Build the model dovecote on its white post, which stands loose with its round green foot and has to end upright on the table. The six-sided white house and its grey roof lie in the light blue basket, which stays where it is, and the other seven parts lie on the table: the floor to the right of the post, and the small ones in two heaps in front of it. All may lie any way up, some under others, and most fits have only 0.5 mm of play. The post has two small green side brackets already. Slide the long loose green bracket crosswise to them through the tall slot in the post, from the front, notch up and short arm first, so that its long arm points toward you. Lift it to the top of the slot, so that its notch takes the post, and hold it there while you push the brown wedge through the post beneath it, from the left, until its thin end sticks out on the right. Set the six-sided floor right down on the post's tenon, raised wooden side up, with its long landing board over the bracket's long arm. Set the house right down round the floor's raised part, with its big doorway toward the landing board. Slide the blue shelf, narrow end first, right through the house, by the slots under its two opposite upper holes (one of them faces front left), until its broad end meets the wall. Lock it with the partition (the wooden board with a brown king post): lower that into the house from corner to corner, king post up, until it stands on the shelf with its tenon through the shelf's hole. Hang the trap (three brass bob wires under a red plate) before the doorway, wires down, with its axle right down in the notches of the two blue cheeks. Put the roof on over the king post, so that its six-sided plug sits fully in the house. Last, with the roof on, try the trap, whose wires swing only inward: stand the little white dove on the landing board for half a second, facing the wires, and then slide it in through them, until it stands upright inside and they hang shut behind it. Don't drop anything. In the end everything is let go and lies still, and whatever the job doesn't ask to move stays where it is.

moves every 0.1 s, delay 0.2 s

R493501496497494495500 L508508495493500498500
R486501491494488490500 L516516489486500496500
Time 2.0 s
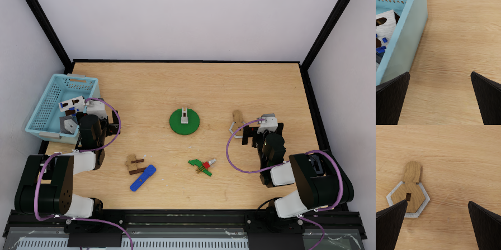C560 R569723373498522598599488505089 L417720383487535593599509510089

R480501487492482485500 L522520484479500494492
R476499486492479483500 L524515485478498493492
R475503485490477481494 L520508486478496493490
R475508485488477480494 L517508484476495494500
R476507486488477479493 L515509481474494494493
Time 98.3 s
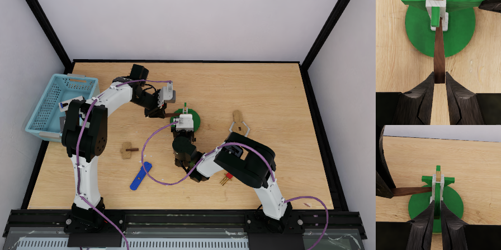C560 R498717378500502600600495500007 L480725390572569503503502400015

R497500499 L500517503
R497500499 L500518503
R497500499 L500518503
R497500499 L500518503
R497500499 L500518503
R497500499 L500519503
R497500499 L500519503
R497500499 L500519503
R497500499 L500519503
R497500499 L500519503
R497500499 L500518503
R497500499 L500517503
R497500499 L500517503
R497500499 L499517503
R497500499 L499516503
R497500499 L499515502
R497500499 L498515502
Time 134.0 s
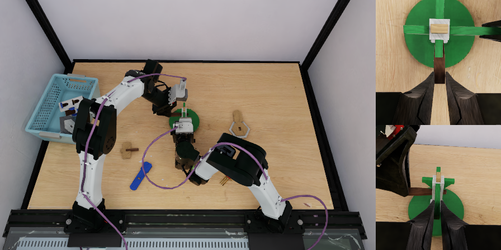C560 R497717378498495600600495502007 L486724391563578500502499400015

R495500498 L514499501504505501490
R495500498 L513499501504505501490
R495500498 L513499501504506501490
R495500498 L513498501505506501490
R495500498 L512499502504506500490
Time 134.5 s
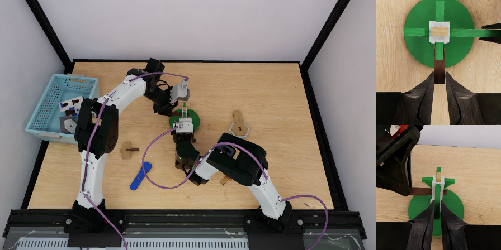C560 R497717378498495600600496501007 L486724391561579499501498400015

R495500498 L510499503504505498490
R495500498 L510500502503505497490
R495500498 L510500502503505496490
R495500498 L509500502502503496490
R495500498 L509500501502502496490
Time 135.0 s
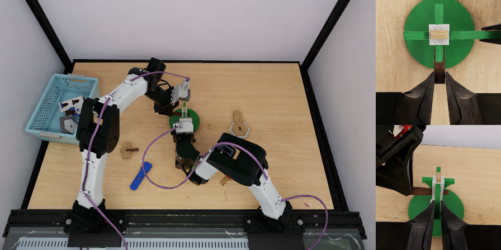C560 R497717378498495600600496501007 L487724391561579498498499400015

R495500498 L509500501502500495490
R495500498 L509501500501499495490
R495500498 L510500500502500496490
R495500498 L511500499503501498490
R495500498 L511500499503501497490
R495500498 L510499499503501497490
R495500498 L510499499503501497490
R495500498 L510500499503501497490
R495500498 L510500499503501497490
R495500498 L510500499503501497490
R495500498 L510499499503501497490
R495500498 L510499499503501497490
R495500498 L510500499503501497490
R495500498 L510499499503501497490
R495500498 L510499499503501497490
R495500498 L510499499503501497490
R495500498 L510499499503501497490
R498500499 L510499499503501497490
R500500501 L510499499503501497490
L510499499503501497490
L510499499503501497490
L510499499503501497490
L510499499503501497490
R499501500500499500514 L510499499503501497490
R499500500500499500514 L510499499503501498490
R499500500500499500513 L510499499503501498490
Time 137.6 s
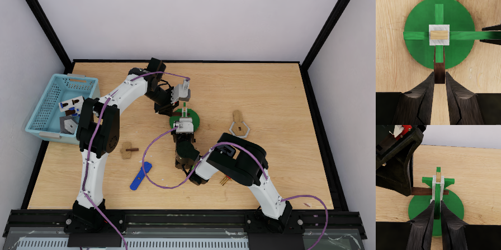C560 R497717378498494600600496501008 L487724391561579498499499400015

R503501500 L508499498
R503501500 L507499498
R504501500 L507499498
R503501500 L507499498
R503499495 L503499499
R502497489500501500500 L500498500
R502492478 L498498500
R503487468 L495497500
R515482475497502500506 L495497500
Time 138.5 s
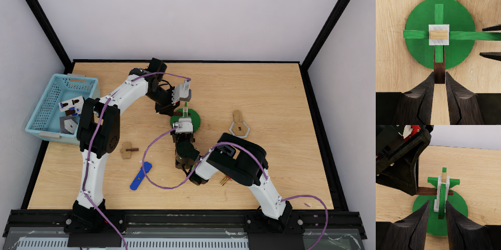C560 R496717378496494600600496504022 L488724392561579499498500400015

R528478489495504501506 L495497500
R540477505493505501500 L494497500
R549493513492512496500 L492498499
R566519519486517490508 L488499497499498501514
R574537520482518487508 L488499497499498502514
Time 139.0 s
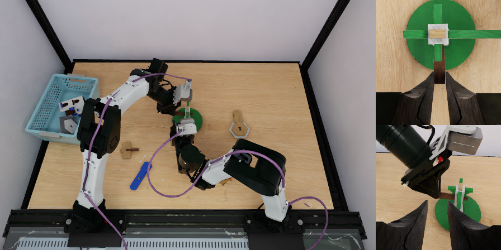C560 R492702370483490598598507518027 L490724392564577499496503400015

R568542515483518486506 L488499497498498502513
R574534515484519488500 L485500495497497505500
R574535513483519490508 L484500493496497506500
R568537509484518489508 L484503493496497506500
R575539510482520489506 L483502493496497506500
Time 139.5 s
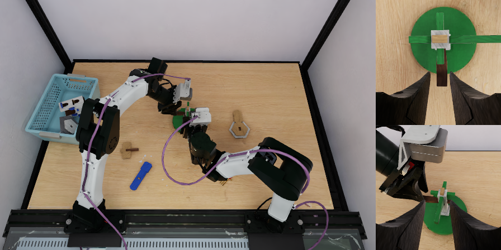C560 R503702375483502598598510517037 L492721393567574500495505400028

R576541509481519490500 L482501495496497506500
R569541506483518488508 L483502495496498506500
R575543506481520489508 L480495496496498506500
R574545503479519490506 L478487496497498506500
R569543502481519489500 L481487498498498505500
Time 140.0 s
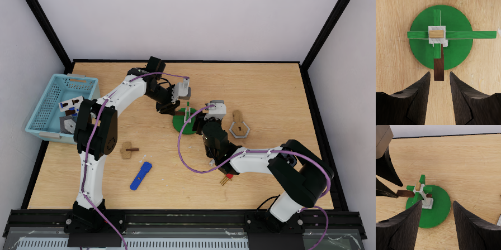C560 R515706378485515598598514512050 L490720391567575500496503400028

R570540501482519489500 L482482500500499504500
R566540498482518489508 L473490506500497501506
R568542498479518489508 L461498511499495498506
R564535499483518489506 L465503509498495499500
R563534499483518489500 L461509509496495497500
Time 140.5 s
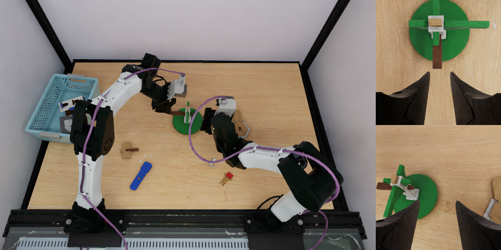C560 R524712379487531594598518508055 L485716392566575501498503400031

R553525499487517489500 L476509503497498498500
R555523501486517489508 L474505503497497495506
R558522502484518490508 L468502505496496493506
R561524502482518490506 L457498510497493492505
R557523500485518489500 L465497509497494494500
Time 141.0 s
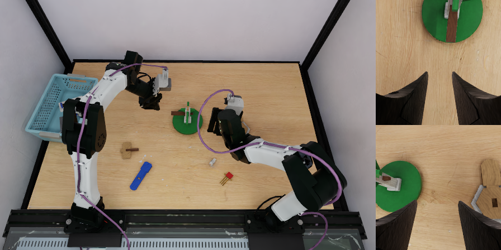C560 R531719379489546588598519502062 L474716396570571505505502400036

R555525497483517489509 L470490505497494494506
R554528496481516488509 L476481502497495493506
R557529497479517489506 L475472502497494492500
R555528497483516487500 L479474501498495494500
R553532493481516487508 L477466502499493495506
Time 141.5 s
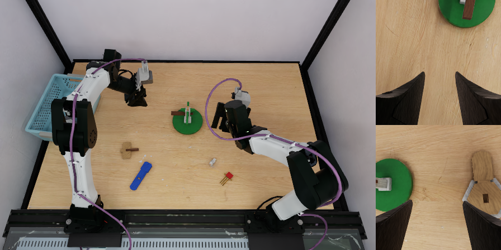C560 R537720382490559580597524494074 L461712401576563512516500401044

R552533491479515487508 L481462498498493496506
R553530494477515487506 L483456497497492495500
R552527494481515487500 L486465496497493496500
R551527490480514486508 L485465494496491496506
R550529487478514486508 L486465492495491497506
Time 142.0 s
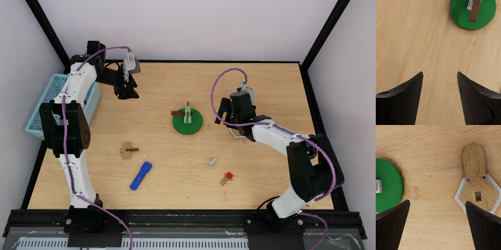C560 R541723383490570571596526488081 L454700404579558520523503403050

R551529489476514487506 L486460492494490497505
R550526490480514486500 L488467494495492498500
R550526487479513486500 L487465492495491498506
R548526484477513486500 L487465489494490499506
R548525487475513486500 L486461488494489499500
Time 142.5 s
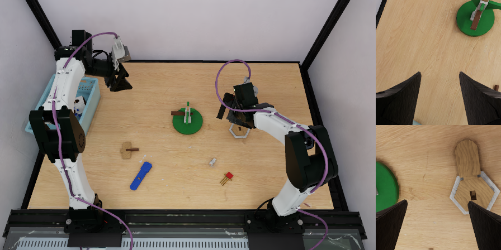C560 R544725384490581558594526480088 L449685404578555529532505405057

R548524487479512485500 L487469490495491500500
R548524483478511485500 L484469488495490501506
R547524480476511486500 L481471487493489503506
R546522483474511486500 L478468486493487504500
R546522483478510485500 L480477489493489504500
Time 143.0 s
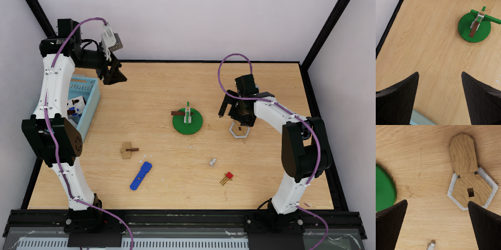C560 R545726385489588546593526474088 L446671402577553536539506408064

R546522479476510485500 L469494488491489507506
R545521476473510486500 L458507487488488510506
R544519480473509486500 L452512488488488512505
R544518481472509486500 L452527494488492512506
R544519475471508486500 L456547500486497511506
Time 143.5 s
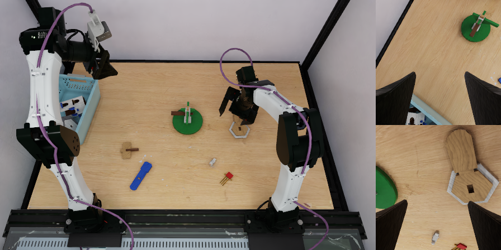C560 R545726387487594530591524465088 L437657398571555545549509413072

R543517473470508486500 L458563504485500511500
R543517472474507486500 L467556505486500509500
R543517471479506485500 L468553504489501509506
R543517471482505484500 L469552503490502509506
R543516474485504483500 L465559504489502509505
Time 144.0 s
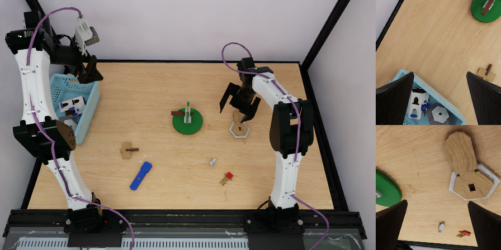C560 R545726388485598515589521459088 L427666399566562543550507414078

R543516478487503483500 L469553504489501508500
R543516480488503483500 L467556505489501507506
R540515482490502483500 L468557505490502507506
R534512485492501484500 L465561505490502507505
R526507488495499486500 L470554504491502507500
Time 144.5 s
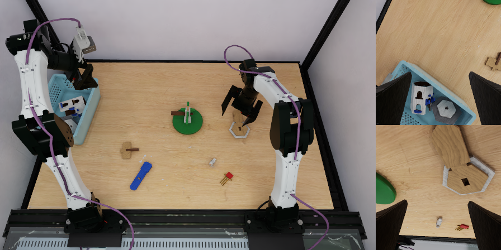C560 R548727385485599508587517454088 L419676400564566539547507412086

R518504491497498488500 L469555505491502507500
R514503495498498490500 L469555505492503507500
R511503498499499492500 L466559505491503507500
R507502499500499495500 L470554503491502506500
R503501501 L470555501490502506500
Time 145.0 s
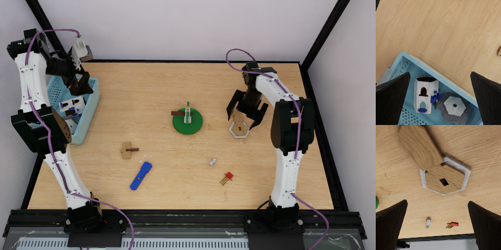C560 R554729382495600502588505453088 L411688403562570536544507411088

L472550501492502506500
R499500502 L473548500492502506500
R498500501 L473547500492502506500
R498500501 L477542498491501505500
R498500501 L480537497492501505500
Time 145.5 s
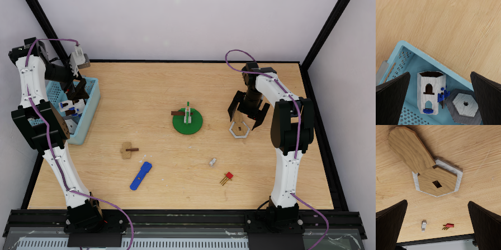C560 R556730382499600501589501454088 L403701406560573533542506409088

R498500501 L482532497493501504500
R498500501 L483528498494501504500
L483529497493501504500
L483530497492501504500
L484529496492501504500
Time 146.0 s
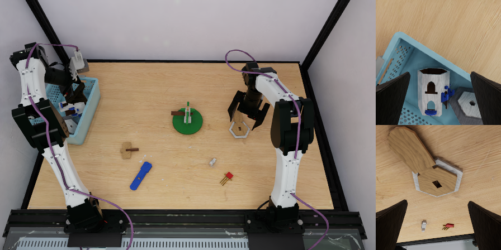C560 R556730382499600501589501454088 L400706406560574531541506409088

L485529494492501504500
L486527493492501503500
L487525492492500503500
L489524492491500503500
L490523491491500503500
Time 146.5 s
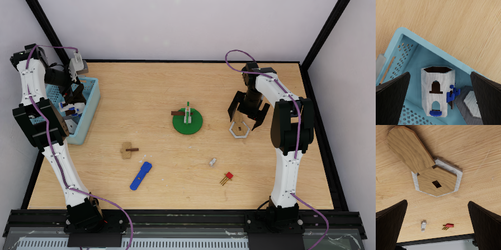C560 R556730381499600501589501454088 L398709408559574531539508408088

L491522491491500502500
L491522491492500502500
L493520491492500502500
L495514491493500501500
L498506493496500500500
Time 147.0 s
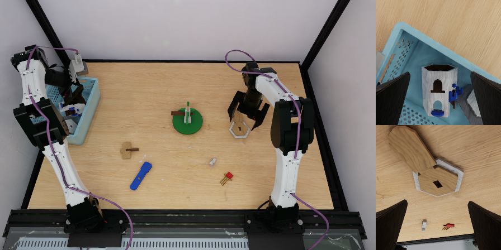C560 R556730382498600501589502454088 L396712408558576530539506408088

L501500497
L501497499
L501497500
L501497500
L501497500
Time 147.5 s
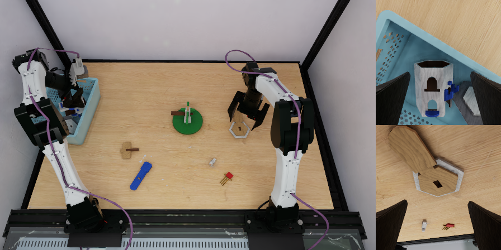C560 R556730382498600501589502454088 L395716406557578525539501408088

L501497500
L501497500
L501497500
L501497501
L501496501
L501496502
L501496501
L495505503501500501500
L491512505500501501500
L487516506
L489516506
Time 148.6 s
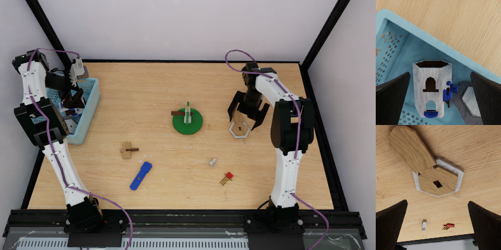C560 R556730382498600501589502454088 L395716406557578525539501408088

L490523504498501501500
L492526502496502501500
L492526503497502501500
L492525503497501501500
L492524500496501501500
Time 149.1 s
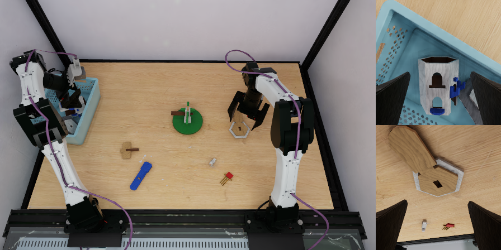C560 R556730382498600501589502454088 L392718408557578527538504408088

L491523501496501501500
L491524502496501501500
L492523500496501501500
L495520497495501501500
L496517497495501501500
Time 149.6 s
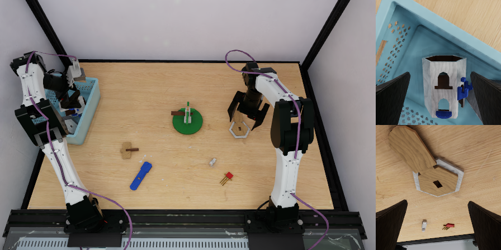C560 R556730382498600501589502454088 L390721409556578527537505407088

L497516497495500501500
L498516497495500501500
L498517496495500501500
L498517496495500501500
L499516496495500500500
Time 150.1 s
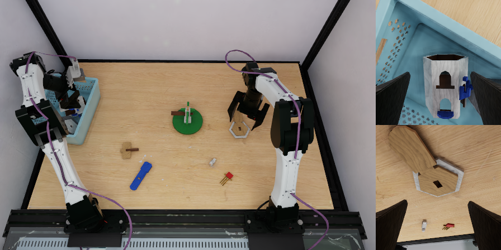C560 R556730382498600501589502454088 L389721409556578527537505407088

L499514497496500500500
L500507498
hold
L500494501
L501494501
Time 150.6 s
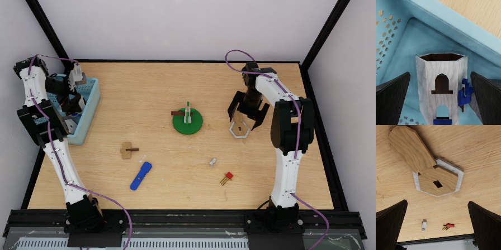C560 R556730382498600501589502454088 L388727408556580522537500407088

L501494501
L501494501
L501494501
L501494501
L501494501
L501494501
L501494501
L500495502
L500497502
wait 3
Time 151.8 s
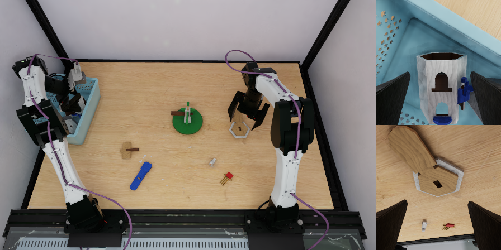C560 R556730382498600501589502454088 L388726408556580523537501407088

R499509501 L503504501500500498500
R499516501501500499500 L505507501500499497500
R498521501 L506510501500499496500
R499518502 L506510500500499496500
R499516504 L504508502501499497500
R499516505 L503506503502499497500
R499517503 L503504503502499497500
R499518502 L503504503502499497500
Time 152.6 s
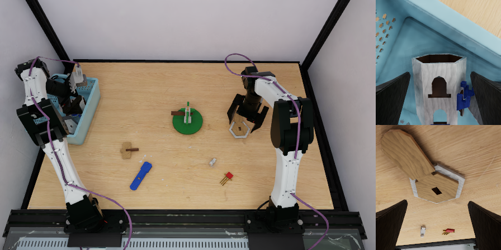C560 R556734381498600502589503454088 L389730407557580522537499407088

R499519502 L504504503502499497500
R499520501 L504505502501499498500
R499521501 L504505502
R499519500 L503503502
R499518499 L502503502
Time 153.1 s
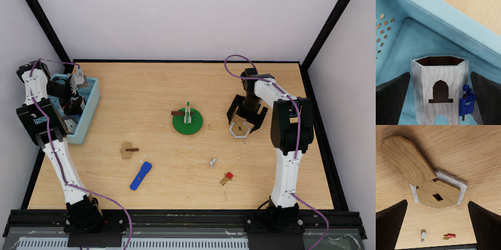C560 R556736382498600504589504454088 L389731408557579522537499407088

R499517499497500498500 L502502501
R500516498497500498500 L502502501
R500516498497500498500 L502502501
R500515498497500498500 L502502501
R500513498497500498500 L502502501
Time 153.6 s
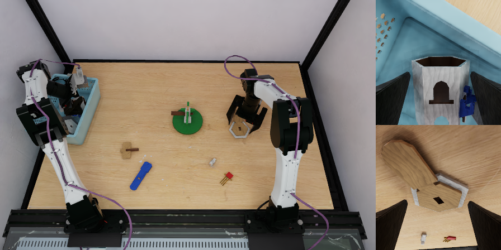C560 R556738382498600505589504454088 L389732408557579523538500407088

R500508499
R501503500
R501503500
R501503500
R501503500
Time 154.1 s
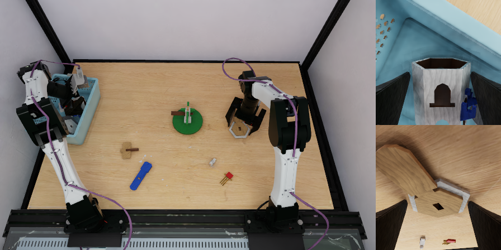C560 R555740382500600503589502455088 L389732408558578524538500408088

R500503500
R500502500
R500502500
R500502500
R500502500
R500502500
R500503500 L500500499
R500504500 L500501499
R500504500500501501460 L500501499500500499460
R500504500500500501460 L500501499500500499460
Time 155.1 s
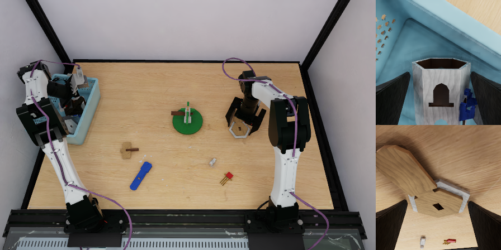C560 R555740382500600503589501454088 L389732408558578524538500408088

R500504500500500501460 L500501500500500500460
R500504500500500500460 L501501500500500500460
R500504500500500500460 L501501500500500500460
R501504500500500500460
R501500500 L497494503503500501490
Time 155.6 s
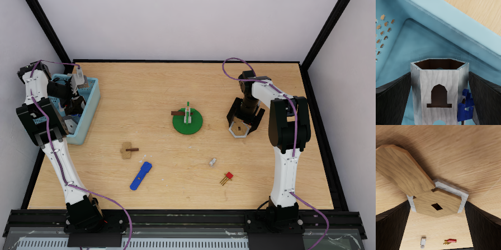C560 R555740382500600502589502454078 L390732408558578524538500408080

R501496500 L496487506506500502490
R501492500 L494480508508500503490
R501488500 L492473512511500504490
R500488500 L490471513512500505490
R500489501 L490474512512500504490
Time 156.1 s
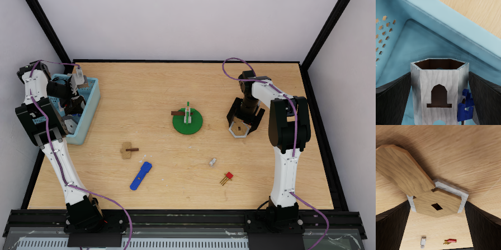C560 R555740382500600502589501454078 L389730408557578525538502408080

R500489501 L490480510510500504490
R500489501 L491487508507500503490
R501489501 L491490508506500503490
R501489501 L491491507506500502490
R500489501 L490488508507500503490
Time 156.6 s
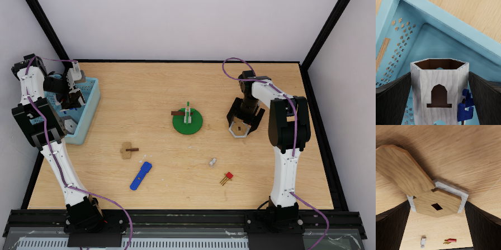C560 R555740382500600502589501454078 L389723411555577532538511408080

R500490502 L490486509508500503490
R500491502 L489483509508500504490
R500493502 L490485508508500503490
R500494501 L492488506506500503490
R500494502 L492492505505500502490
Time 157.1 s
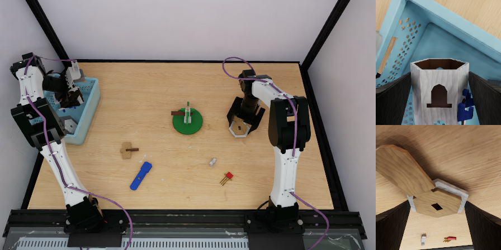C560 R555739382500600501589501454078 L388721412554577535538515409080

R500495502 L493494504504500502490
R500495502 L493496504504500502490
R500495502 L493496504504500502490
R500495502 L494496504503500501490
R500497501 L496495503503501501490
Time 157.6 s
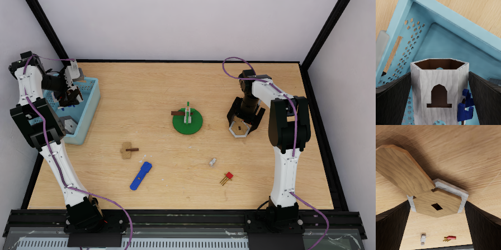C560 R555739382500600501589501454078 L387720413553577537538517409080

L498496503
L500496503
R500502500 L500496503
R500502500 L500497502
R500502500
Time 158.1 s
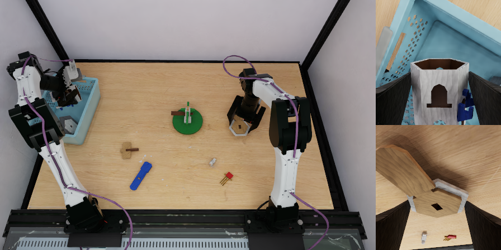C560 R555737382499600503589502454078 L385719413552576539538520410080

R500502500
R500502500 L501502499
R500502500 L501502499
L501502499
L501502499
L501502499
L501502499
L501502500
L500502500
R515502497 L504488496
R529502495 L507475493
R542502492 L510462490
R539500492 L509464491
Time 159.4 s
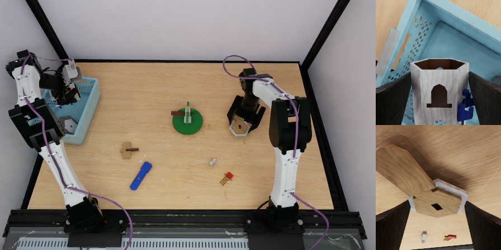C560 R556737382500600503589502454078 L385717414552576539537521410080

R526496496501484500490 L514458489
R509494499502466500490 L519458486498500500490
R501495499502452500490 L524457484497500499490
R498495500502445500490 L534459486496500499490
R498495502502441500490 L542464484494499498490
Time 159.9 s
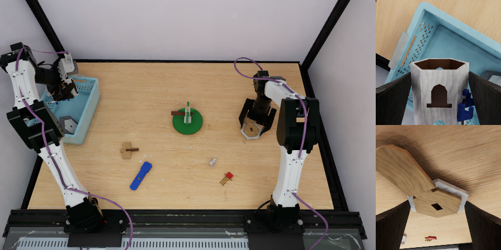C560 R567739379500600500593500464078 L387705411552576540537522410080

R499495503502441500490 L545469484493498498490
R500496504501440500490 L547479486492498498490
R500496504501440500490 L548490488491497498490
R500496504501440500490 L546501489489497498490
R500496503501440500490 L545512492489496499490
